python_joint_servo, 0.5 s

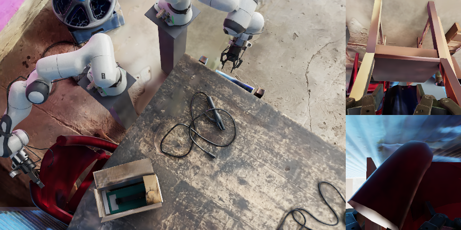R joints 49 -92 -144 -67 36 114 -49, 79 -930 -93, 97 -15 -21, -21 3 -98, 88. L joints 10 82 17 -104 -97 111 4, 372 310 -286, 24 -74 -62, 95 31 0, 57. Camera 671 -555 2015, -15 18 -97, 75 66 0
right.servo_j([0.852, -1.599, -2.512, -1.172, 0.623, 1.989, -0.849])
right.gripper.move(0.088)
left.servo_j([0.167, 1.429, 0.290, -1.823, -1.695, 1.930, 0.077])
left.gripper.move(0.057)

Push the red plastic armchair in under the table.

right.servo_j([0.878, -1.540, -2.527, -1.327, 0.676, 2.101, -0.907])
